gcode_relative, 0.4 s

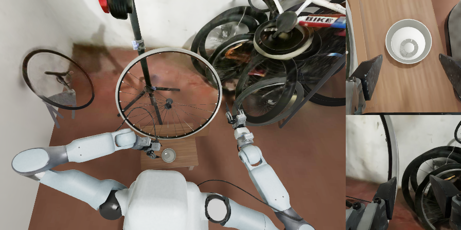R 519 -342 341, 98 22 0, 22 -96 17, 44. L 269 55 121, -2 -53 -85, -100 5 0, 70. Camera 69 -32 1130, 42 2 -91, 5 -100 0

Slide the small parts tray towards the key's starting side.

M2
